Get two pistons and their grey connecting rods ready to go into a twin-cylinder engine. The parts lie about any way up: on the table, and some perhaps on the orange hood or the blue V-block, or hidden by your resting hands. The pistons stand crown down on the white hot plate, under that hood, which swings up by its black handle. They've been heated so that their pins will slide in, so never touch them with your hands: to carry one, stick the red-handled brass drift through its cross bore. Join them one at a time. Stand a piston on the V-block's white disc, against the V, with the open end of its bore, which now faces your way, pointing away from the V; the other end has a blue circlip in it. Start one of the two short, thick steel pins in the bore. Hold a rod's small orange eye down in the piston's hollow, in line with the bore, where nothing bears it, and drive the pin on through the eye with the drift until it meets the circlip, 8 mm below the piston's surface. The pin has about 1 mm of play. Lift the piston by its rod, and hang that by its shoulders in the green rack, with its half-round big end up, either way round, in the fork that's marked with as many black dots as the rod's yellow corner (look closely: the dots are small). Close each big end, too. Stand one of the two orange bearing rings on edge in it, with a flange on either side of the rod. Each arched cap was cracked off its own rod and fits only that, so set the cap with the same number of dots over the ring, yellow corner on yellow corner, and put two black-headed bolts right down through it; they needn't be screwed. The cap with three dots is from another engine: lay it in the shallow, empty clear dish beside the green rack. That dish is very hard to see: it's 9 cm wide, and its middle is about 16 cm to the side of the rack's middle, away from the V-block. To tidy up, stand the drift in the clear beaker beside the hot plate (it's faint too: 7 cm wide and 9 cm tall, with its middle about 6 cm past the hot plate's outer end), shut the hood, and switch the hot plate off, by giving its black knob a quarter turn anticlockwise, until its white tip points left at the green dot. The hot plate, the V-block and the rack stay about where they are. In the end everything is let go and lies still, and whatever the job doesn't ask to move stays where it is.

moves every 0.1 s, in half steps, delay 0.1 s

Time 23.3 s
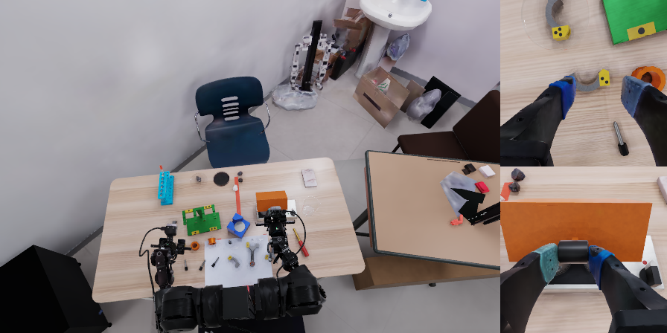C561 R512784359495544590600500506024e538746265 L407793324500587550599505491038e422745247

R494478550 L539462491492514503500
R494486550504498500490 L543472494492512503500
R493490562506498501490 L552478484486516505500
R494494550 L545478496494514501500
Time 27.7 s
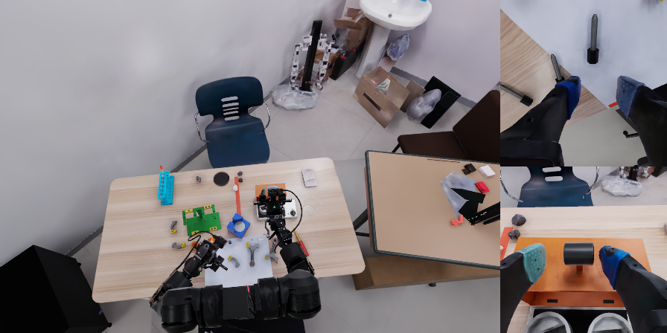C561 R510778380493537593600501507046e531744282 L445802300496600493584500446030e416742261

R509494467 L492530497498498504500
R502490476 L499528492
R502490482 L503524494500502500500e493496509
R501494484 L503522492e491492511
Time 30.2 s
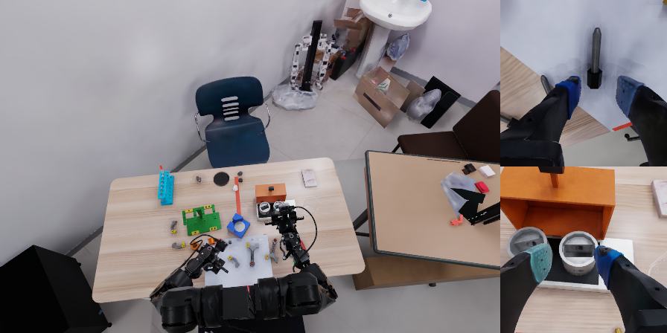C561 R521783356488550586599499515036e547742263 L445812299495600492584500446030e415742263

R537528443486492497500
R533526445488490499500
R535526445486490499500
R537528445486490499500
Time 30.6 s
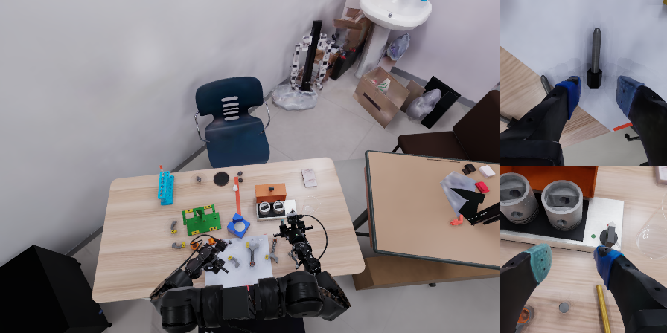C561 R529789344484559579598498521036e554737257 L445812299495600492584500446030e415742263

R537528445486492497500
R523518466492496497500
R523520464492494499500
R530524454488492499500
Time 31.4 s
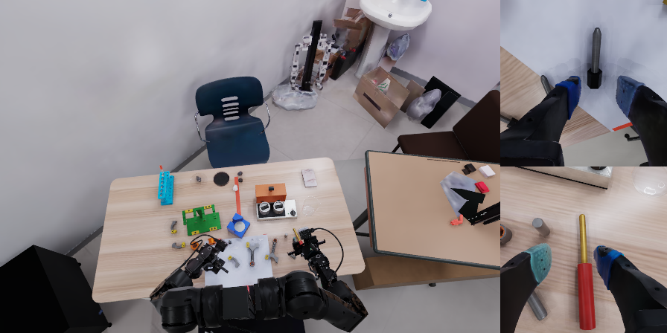C561 R540797327478570568595499531036e562728250 L445812299495600492584500446030e415742263

R523516472492498497500e501494488
R516512477494498499500
R512512481
R511508485496498500500
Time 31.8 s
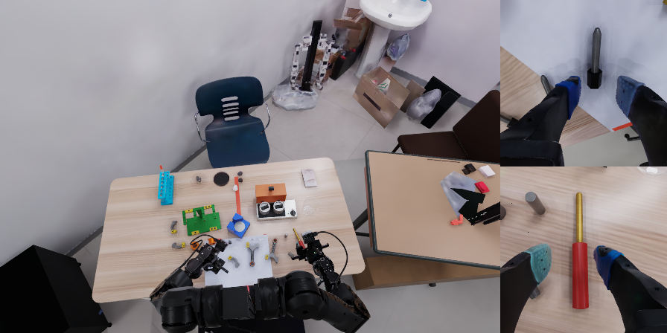C561 R543800322477573564594500533036e563727248 L445812299495600492584500446030e415742263

R511508487
R509506489498498500500
R509508487496498500500
R509506487
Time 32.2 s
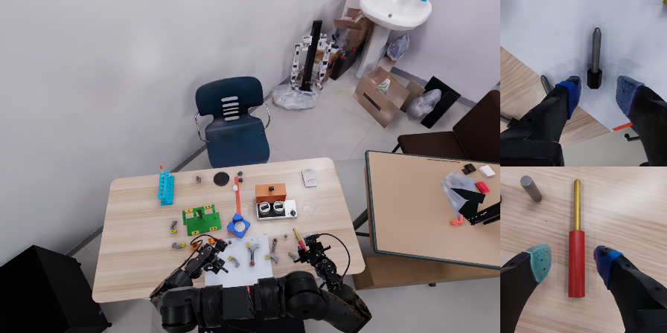C561 R545801320476574563594500535036e564726248 L445812299495600492584500446030e415742263

R507504493
R504504496
hold
hold
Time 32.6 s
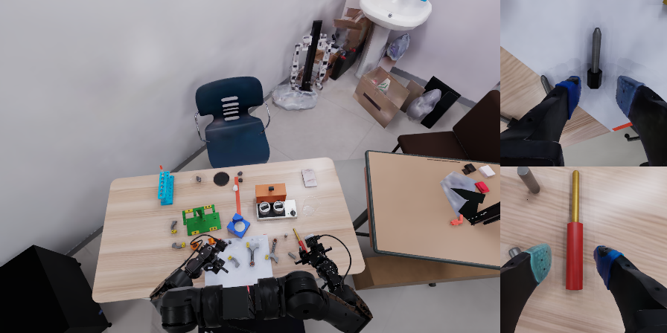C561 R546802318477575562594500535036e564725248 L445812299495600492584500446030e415742263

hold
hold
R493514509
R486526517
R483526515
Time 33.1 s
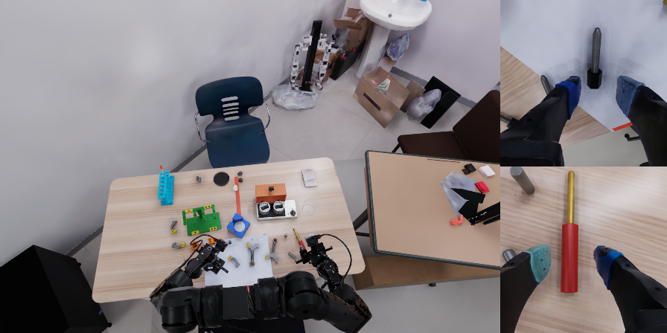C561 R547803320477575562594499535036e563726249 L445812299495600492584500446030e415742263

R487524509
R491522509
R491520509
R491516507
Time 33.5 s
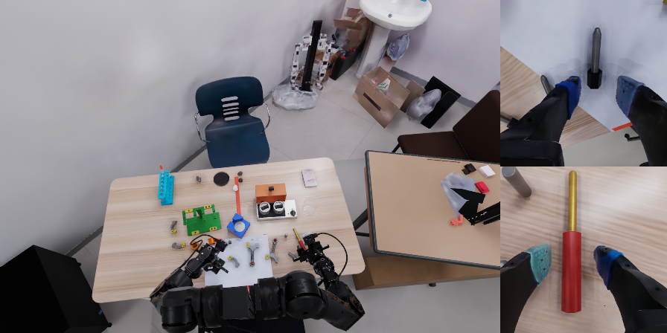C561 R545808322477575562594500535036e561731251 L445812299495600492584500446030e415742263

R493510505
R492510503
R492512505
R490516505
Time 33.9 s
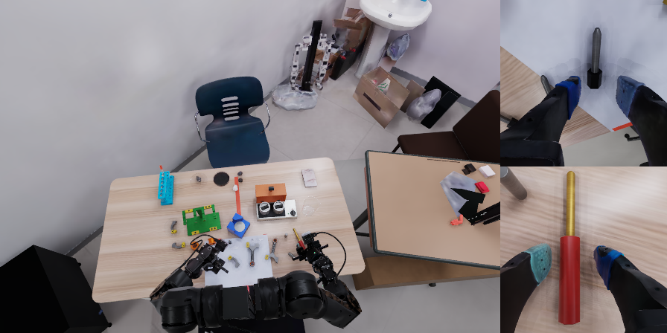C561 R545810324478575562594499535036e559733253 L445812299495600492584500446030e415742263

R492512505
R494506501
R494502499
R494502499
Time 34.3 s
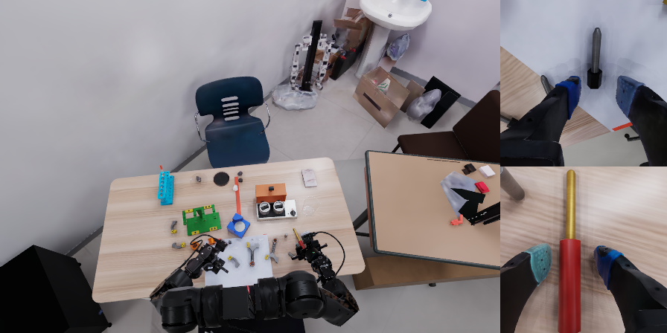C561 R544811325477575562594500535036e558734254 L445812299495600492584500446030e415742263

R494502499
R494502499
R496502500
hold
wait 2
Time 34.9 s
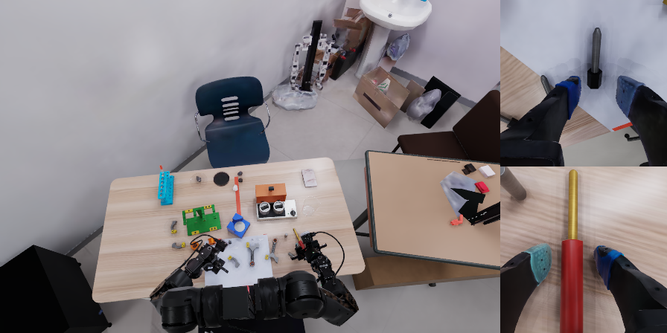C561 R544811324477575562594500535036e558734254 L445812299495600492584500446030e415742263

R498500500500500502464
R500500500500500502464
R500500500500500500479
R502500500500500500483
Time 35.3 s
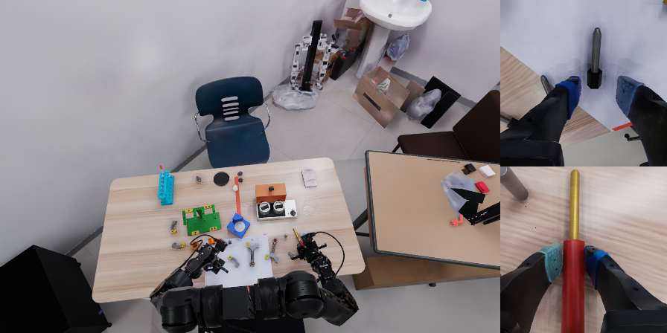C561 R543811324476575562594500535018e558734254 L445812299495600492584500446030e415742263

R500500500500500500483
R502500500500500500483
R502468500
R506436501500502498490
R473426516506512499490
R433434526508520501490
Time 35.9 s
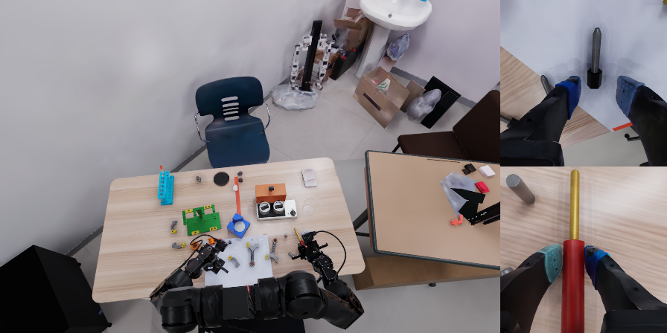C561 R544805324479576562595499532018e560731252 L445812299495600492584500446030e415742263

R413460527509518507490
R430484522508514505490
R448496520504512504490
R458494520506508505490
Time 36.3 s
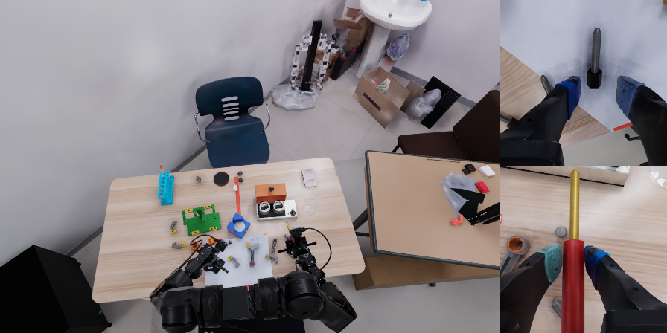C561 R531799328486573567598500520018e556735250 L445812299495600492584500446030e415742263

R471494515506506501490
R483500515
R490502519
R496504520
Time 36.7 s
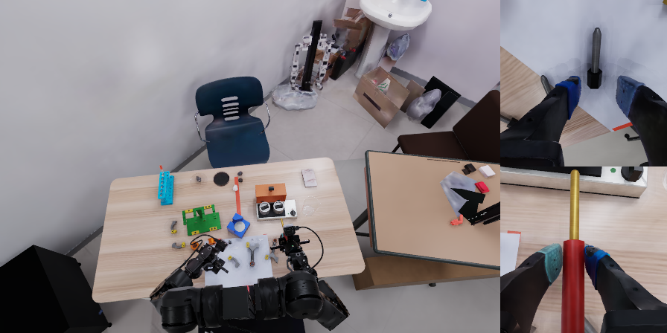C561 R525799332488571570599500517018e552738251 L445812299495600492584500446030e415742263

R497506516
R495506512
R495504514
R495504514
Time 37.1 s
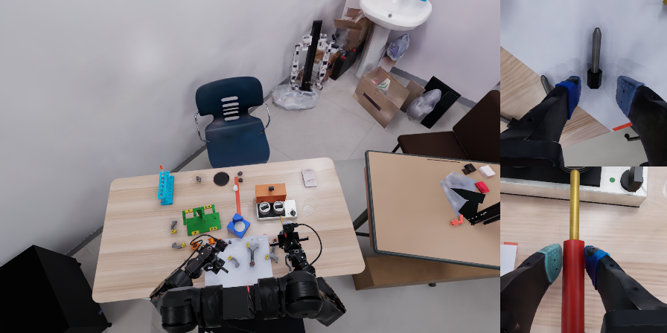C561 R524800335489570570599500516018e550740254 L445812299495600492584500446030e415742263

R497502510
R498502504
hold
hold
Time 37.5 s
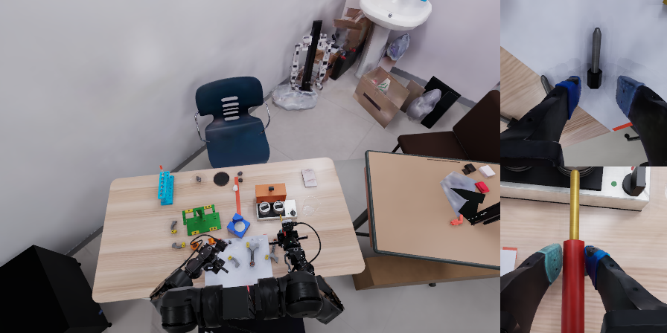C561 R524800336489571570599500516018e549741255 L445812299495600492584500446030e415742263

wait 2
R497498514500502502490
R496498528
R493498536
R495500536
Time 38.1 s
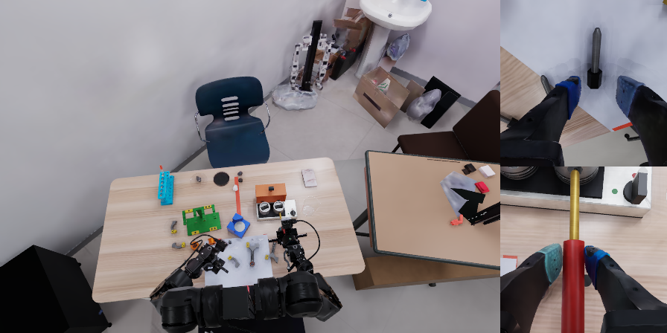C561 R523800340489571570599501515018e548742258 L445812299495600492584500446030e415742263

R495500532
R498498528
R496500520
R497502510
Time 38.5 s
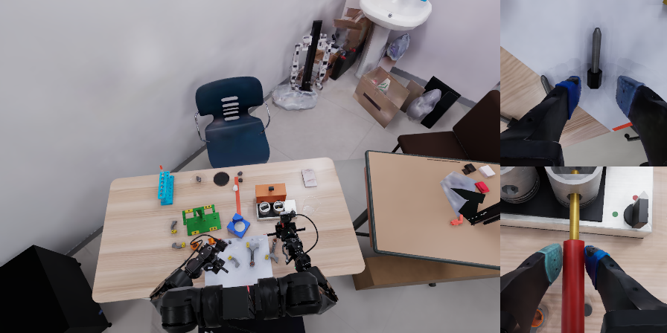C561 R522800346489570570599501515018e546743262 L445812299495600492584500446030e415742263

R499502510
R499500512
R499498516
R497500516
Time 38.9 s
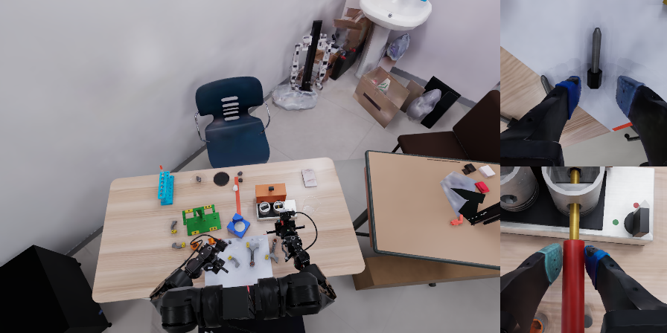C561 R522800348489570570599501515018e545743264 L445812299495600492584500446030e415742263

R497500512
R499500506
hold
hold
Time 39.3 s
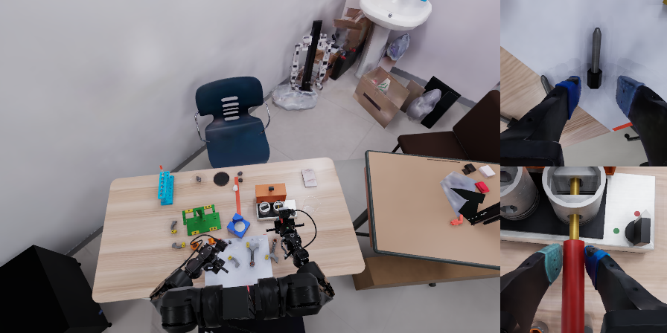C561 R522800350489570570599501515018e544744266 L445812299495600492584500446030e415742263

hold
hold
L498502502500500500470
L498502502500500500470
L502502496498500500485
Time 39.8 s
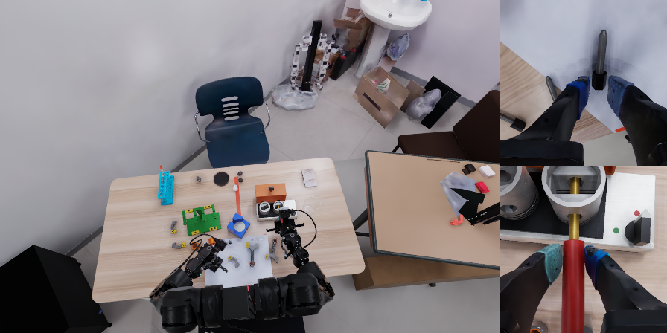C561 R522800350489570570599501515018e544744266 L444812300494600493584501446014e415742263

L502502496498500500489
L502502496498500500489
L502502496498500500489
R502496500 L502472496
R506492501502502500490 L500442496
R506492501 L500444504
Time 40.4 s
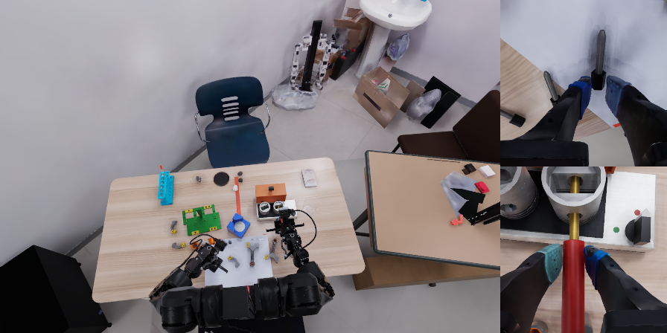C561 R522800350489571570599501515018e544744266 L444810298494599492584500446012e414741263

R504486500 L493468511518510502490
R504478498 L485486511530518507490
R503468484508496501490 L482494504531522509490e464476481
R502462472516490503490 L484496501530524507490e466474481
